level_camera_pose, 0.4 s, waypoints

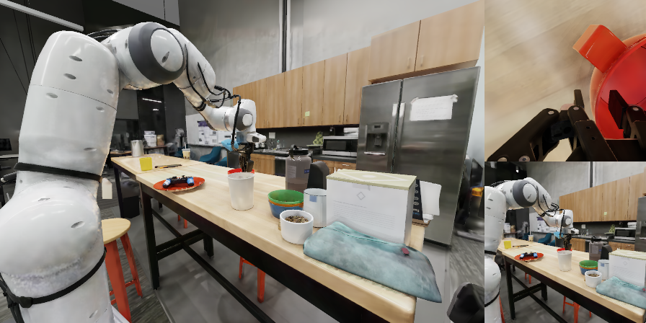R 8 200 850, -5 99 12, -32 -12 94, 33. Camera 269, -1 15 99, 100 4 0
R502550462495599512468488594033

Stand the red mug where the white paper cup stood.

R502542462496599511467488594032
